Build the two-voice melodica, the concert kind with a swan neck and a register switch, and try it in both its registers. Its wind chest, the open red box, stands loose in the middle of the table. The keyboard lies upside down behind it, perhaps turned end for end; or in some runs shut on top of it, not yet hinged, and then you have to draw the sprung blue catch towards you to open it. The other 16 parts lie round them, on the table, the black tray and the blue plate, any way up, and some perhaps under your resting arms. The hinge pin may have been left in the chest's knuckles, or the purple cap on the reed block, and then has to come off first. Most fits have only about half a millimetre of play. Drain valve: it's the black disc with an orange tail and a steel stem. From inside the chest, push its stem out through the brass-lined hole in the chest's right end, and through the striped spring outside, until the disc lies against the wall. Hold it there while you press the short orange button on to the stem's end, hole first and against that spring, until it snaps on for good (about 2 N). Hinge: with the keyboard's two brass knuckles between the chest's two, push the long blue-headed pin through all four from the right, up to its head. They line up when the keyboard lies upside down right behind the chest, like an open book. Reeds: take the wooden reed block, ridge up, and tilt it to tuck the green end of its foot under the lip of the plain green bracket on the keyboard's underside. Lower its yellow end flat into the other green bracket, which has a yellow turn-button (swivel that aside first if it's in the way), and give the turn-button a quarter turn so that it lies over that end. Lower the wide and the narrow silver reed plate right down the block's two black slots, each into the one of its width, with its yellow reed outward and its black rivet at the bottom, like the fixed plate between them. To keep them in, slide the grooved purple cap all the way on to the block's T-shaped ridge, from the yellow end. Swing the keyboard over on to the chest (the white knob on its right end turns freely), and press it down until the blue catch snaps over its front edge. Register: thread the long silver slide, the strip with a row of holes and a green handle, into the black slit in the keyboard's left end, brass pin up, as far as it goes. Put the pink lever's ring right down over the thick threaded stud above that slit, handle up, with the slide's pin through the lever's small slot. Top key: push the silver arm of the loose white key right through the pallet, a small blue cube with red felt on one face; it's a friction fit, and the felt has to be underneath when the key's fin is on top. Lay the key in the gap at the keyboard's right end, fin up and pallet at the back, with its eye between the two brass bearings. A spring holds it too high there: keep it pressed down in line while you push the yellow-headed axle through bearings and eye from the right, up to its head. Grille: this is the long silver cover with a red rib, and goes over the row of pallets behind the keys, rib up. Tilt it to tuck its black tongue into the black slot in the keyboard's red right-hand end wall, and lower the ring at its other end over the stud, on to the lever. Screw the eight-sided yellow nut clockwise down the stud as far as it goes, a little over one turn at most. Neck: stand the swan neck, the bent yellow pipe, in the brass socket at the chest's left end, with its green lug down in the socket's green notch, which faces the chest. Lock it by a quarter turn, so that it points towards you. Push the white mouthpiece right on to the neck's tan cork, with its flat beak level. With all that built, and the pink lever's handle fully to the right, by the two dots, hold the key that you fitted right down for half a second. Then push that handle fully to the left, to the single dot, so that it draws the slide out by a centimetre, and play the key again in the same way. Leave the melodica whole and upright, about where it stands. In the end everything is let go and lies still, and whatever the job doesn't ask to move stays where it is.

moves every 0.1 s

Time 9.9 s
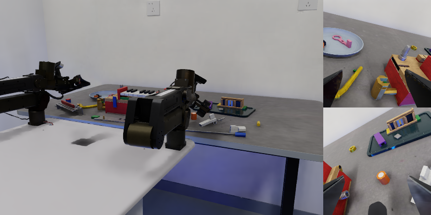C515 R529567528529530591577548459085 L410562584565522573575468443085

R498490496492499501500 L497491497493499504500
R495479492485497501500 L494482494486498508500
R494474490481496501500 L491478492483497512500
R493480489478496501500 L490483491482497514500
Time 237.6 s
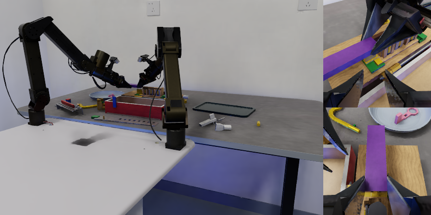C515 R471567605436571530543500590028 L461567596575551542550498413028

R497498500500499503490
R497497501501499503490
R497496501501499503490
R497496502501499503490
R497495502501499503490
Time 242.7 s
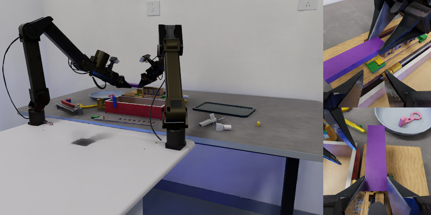C515 R472566602433568530539497592028 L461567596575551542550498413028

R513501500498504499490
R514501500498504499490
R514501500497504499490
R514501500497504499490
R510500502497504499490
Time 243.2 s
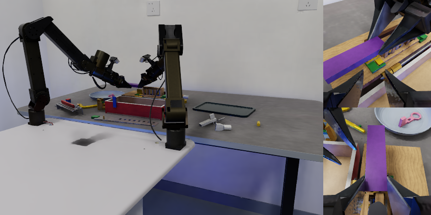C515 R472566602433568530539497592028 L461567596575551542550498413028

R505499504497504499490
R506499504498503499490
R503499504
R501499505
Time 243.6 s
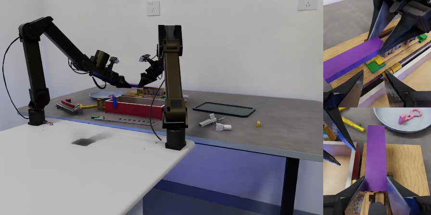C515 R472566602435570530541499591028 L461567596575551542550498413028

R499498506
R496498506
R494499506
R491499505
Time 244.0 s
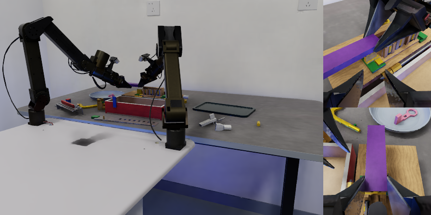C515 R472566604436570531542498591028 L461567596575551542550498413028

R493499503
R496499501
R499499501
R499499501
R499499501
R499499502
R498499502
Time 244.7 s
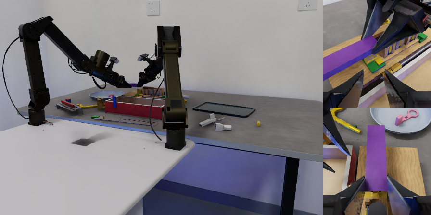C515 R471565604436570531542499591028 L461567596575551542550498413028

R498499502
R499499501
R499499501
R498499502
R498498502
R499498502
R499499502
R499499502
R498499501
R498499501
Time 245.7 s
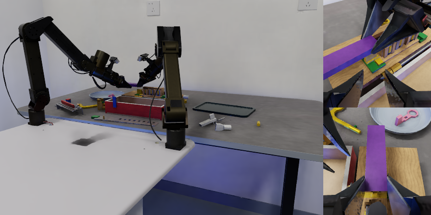C515 R471566604436570531542499591028 L461567596575551542550498413028

R498499501
R499499501
R499499502
R498498501
R500499501
R501500500500501502490
R502500499
R502498499499501502490
R500494501
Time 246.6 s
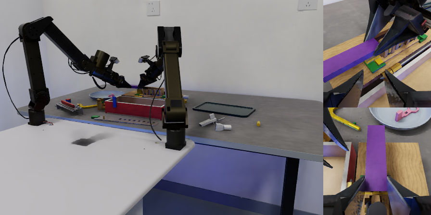C515 R472567604436571531544500590028 L461567596575551542550498413028

R499495501
R498497500
R499497499
R499497499
R498497499
R498497500
R498497500
R499497500
R499497500
R498497500
R498497499
R498497499
R499497499501499501490
R499495499
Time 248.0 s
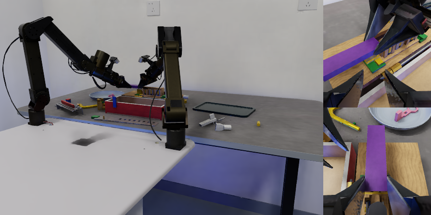C515 R472567604436571530544501590028 L461567596575551542550498413028

R499494499
R500494499
R501495498
R502496499
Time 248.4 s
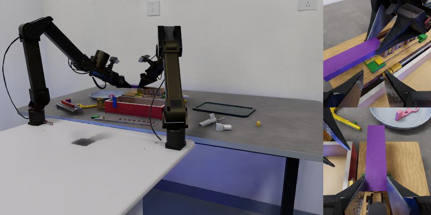C515 R472567603437571530544501590028 L461567596575551542550498413028

R503495499
R502495499
R502495499
R503496498
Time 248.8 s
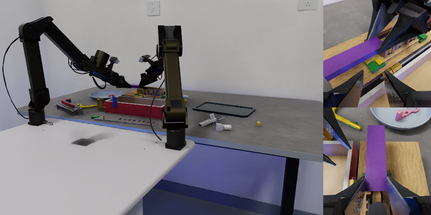C515 R473567603436571531543500590028 L461567596575551542550498413028

R503496499
R503496499
R502496499
R501497499
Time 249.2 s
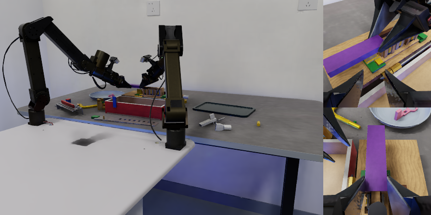C515 R474567603436571531544501590028 L461567596575551542550498413028

R499496499
R499496500
R499496500
R499496500
R499496500
R499496500
R499496500
R499496500
R499497500
R499497500
R499497500
R502497499501499500490
R505497498
R507498496
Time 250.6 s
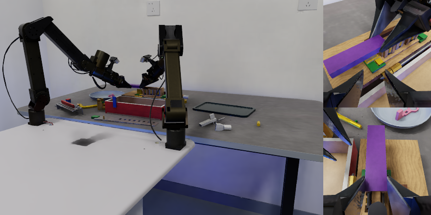C515 R474567602436571531543500590028 L461567596575551542550498413028

R508498495
R509498496501499500490
R508498496
R510498494
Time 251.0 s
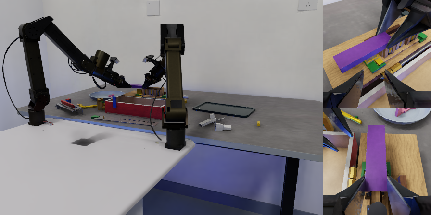C515 R478567600437571531542499591028 L461567596575551542550498413028

R512498493
R513498493
R513498493
R513498493
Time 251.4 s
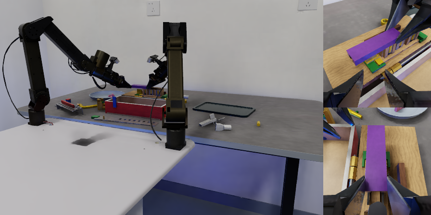C515 R483567598437571531542499591028 L461567596575551542550498413028

R513498492
R515498492
R514498492
R513498492
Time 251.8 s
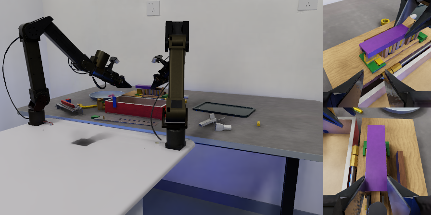C515 R489567595437571531543499590028 L461567596575551542550498413028

R513498493
R508498495
R506498495
R506498496
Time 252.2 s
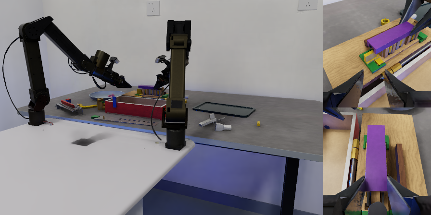C515 R492567594437571531543499590028 L461567596575551542550498413028

R507498495
R509498494
R510498495
R508498495
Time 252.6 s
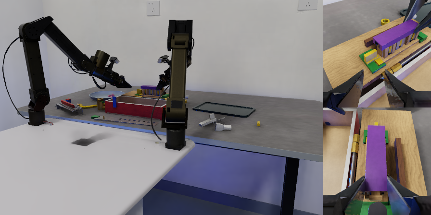C515 R495567593437571531543499590028 L461567596575551542550498413028

R505498496
R503498498
R501498498
R500498499
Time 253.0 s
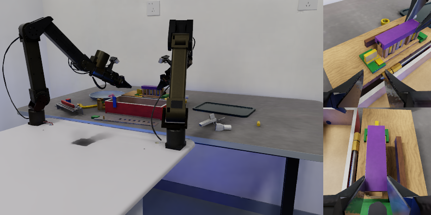C515 R496567592437571531542499591028 L461567596575551542550498413028

R500498499
R500498499
R500498499
R500498499
R500498499
R500498499
R500498499
R500498499
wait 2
R501499500500500500490
R502500500
R503500500499501499490
R504501500
R505502499
R506502499499502498490
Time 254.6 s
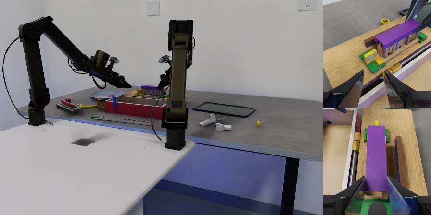C515 R496567592436571531542499591028 L461567596575551542550498413028

R507503499499502498490
R508504499499502497490
R508504499499502497490
R508504499499502497490
R508504499499502497490
R508504499499502497490
R508504499499502497490
R508504499499502497490
R508504499499502497490
R508504499498502497490
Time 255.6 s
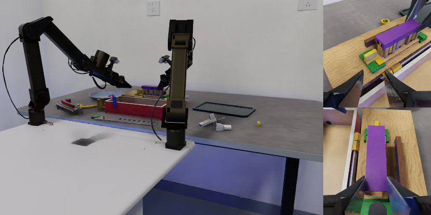C515 R496567592436571531542498591028 L461567596575551542550498413028

R507504499498502497490
R507504499498502497490
R507504499498502497490
R507504499498502497490
R507504499498502497490
R505502500499502498490
R502501500499501499490
R499499501
R497498501500500500490
R498498501
R498498501500500501515
R498498501500500501515
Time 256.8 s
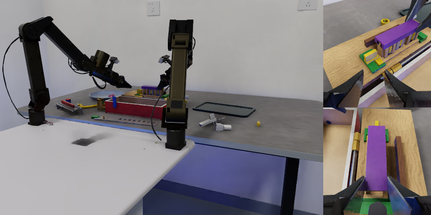C515 R496566592437571531543499590034 L461567596575551542550498413028

R497498501500499500512
R494502501
R493504500
R493505501
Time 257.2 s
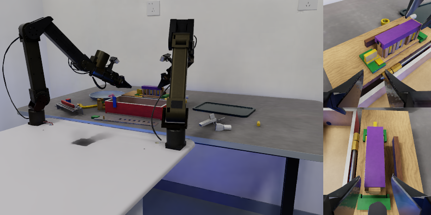C515 R497565592437571532543498590041 L461567596575551542550498413028

R493505501
R493505501
R493506501
R493506501
R493506501
R493506501
R493506501
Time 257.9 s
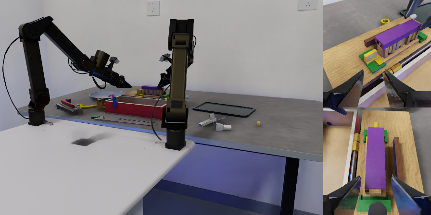C515 R496565592436571531542499591041 L461567596575551542550498413028

R496504501
R499503501
hold
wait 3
R505492498 L496499495498499501500
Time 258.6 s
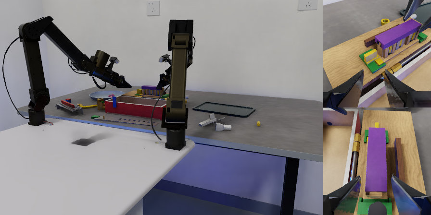C515 R496565592436571531542499591041 L461566596575551542550498414028

R510484495 L493498489495498503500
R515480492501500500500 L489497483493497505500
R518479491503500500500 L486498481491496506500
R522488493509500498500 L484497480491496506500
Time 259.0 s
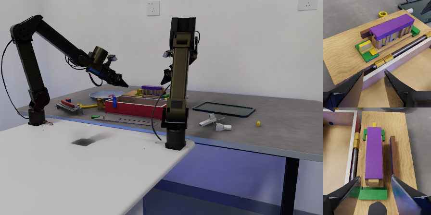C515 R502560590438571533543496590041 L457565590571558540553494416028

R526498496515499497500 L483497479491495507500
R527505500519499495500 L483496477491495508500
R526506503521499494500 L482496477492494508500
R527504505521499493500 L481496476493494508500
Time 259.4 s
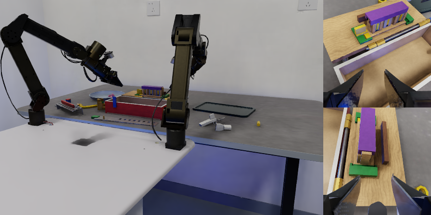C515 R513564588442567547543476587041 L451562580563568538559490420028

R526504505521499492500 L480496476493494509500
R526504504521499491500 L480495475494493509500
R526504504520499491500 L479496475495493509500
R516499504514499494500 L485498486498495506500
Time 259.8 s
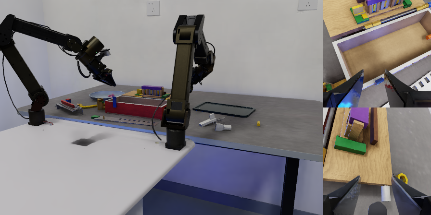C515 R523568589449561561540454579041 L445560571553576536564491424028

R514499503512499494500 L486498489499495506500
R514500502513499494500 L487496487499496506500
R516501501512500494500 L487495485499496505500
R510498502509500496500 L491497492500497503500
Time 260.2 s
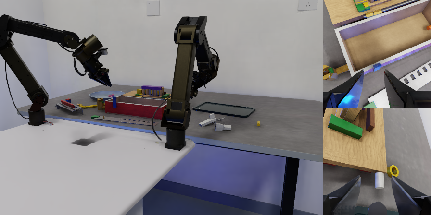C515 R528571589454556569537442572041 L441559565547580537567494426028

R508496502508499496500 L492498495500497503500
R507497501507499496500 L493497494500497503500
R508498501506499496500 L493496494501497503500
R507498501506500497500 L493497495501497502500
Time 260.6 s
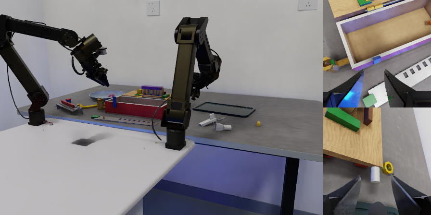C515 R531571589456553572534435568041 L438559563543582538569497428028

R506499501506500497500 L493497496501498502500
R506499501505499497500 L494496495501498502500
R507499501505499497500 L494496495501498502500
R504500500504499498500 L495497498
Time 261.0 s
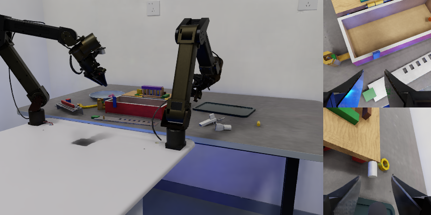C515 R533572589458551575532431565041 L437558560541583539570498429028

R502499500 L497498500
R500497501 L498498501
R499498500 L499498501
R499498500 L499498502
R499498500 L499498502
R499498500 L499498502
R499498500 L499498501
R499498500 L499498501
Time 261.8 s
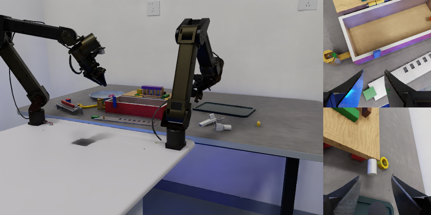C515 R534572589459550576531430564041 L436558560541583539571499429028

L499498501
L499499501
L499499501
L499499501
hold
R497505507500500500492 L499499501
R493511513500500500492
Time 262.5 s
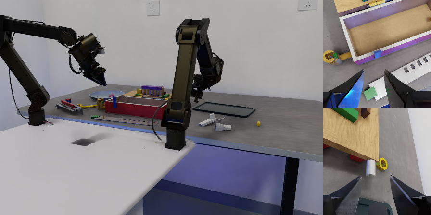C515 R533572591458549576531429563037 L436558560540582540571499430028

R493510511
R495510510
R497510511
R496511510
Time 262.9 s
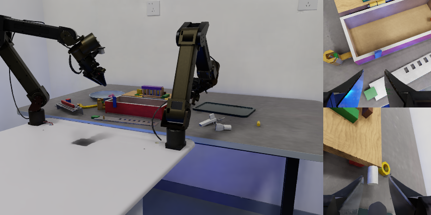C515 R530576594457549576530429564034 L436558561540582540571499430028

R497509508
R499507508
R499507507
R499508506
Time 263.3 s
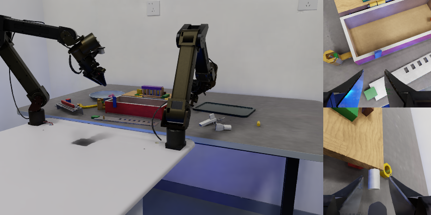C515 R529578597457549576530429563034 L436558561540582540571499430028

R498508506
R498508506
R499506505
R500504503
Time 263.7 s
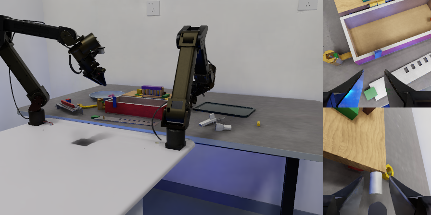C515 R528580598457549576530429563034 L436558561540582540571499430028

R501503502
R501503501
R501503501
R501503501
R501503501
R501503501
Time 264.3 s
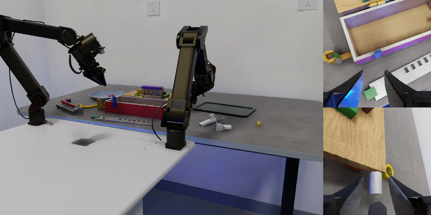C515 R528580599458550576531429563034 L436558561540582540571499430028

R501502500
hold
hold
hold
R500500500500500500466
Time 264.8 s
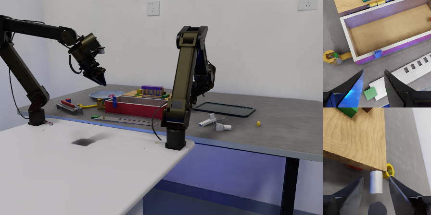C515 R528581599458550576531429564027 L436558561540582540571499430028

R500500500500500500466
R500500500500500500481
R500501500500500500484
R500501500500500500484
R500500500500500500484
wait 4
R499487499499500501490
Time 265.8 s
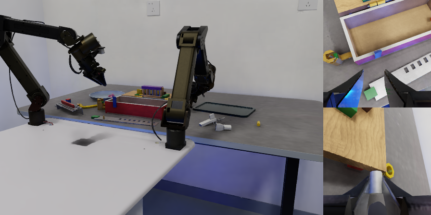C515 R528581599458550576531430564016 L436558561540582540571499430028

R499473498498500501490
R497462494498500501490
R494453492500498501490
R491455487500497502490
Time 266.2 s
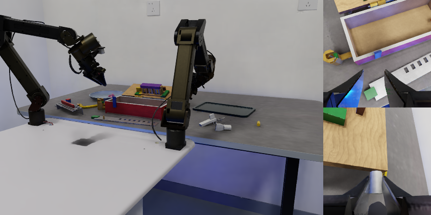C515 R528570596459554574533434567016 L436558561540582540571499430028

R489459482500497502490
R486462478500497503490
R484466474499497503490
R483471471498497503490
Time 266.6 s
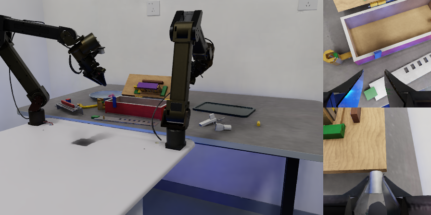C515 R524557589459555573534436568016 L436558561540582540571499430028

R482476468498497503490
R481482465498497503490
R480487464497497503490
R480493463497498503490
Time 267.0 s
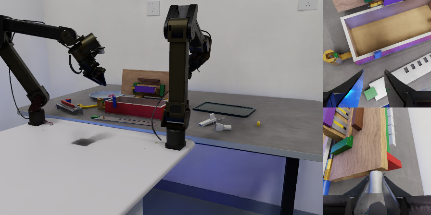C515 R518550577457556571535438570016 L436558561540582540571499430028

R480498462497498503490
R481504463496498503490
R482509464495499503490
R483515465495499502490
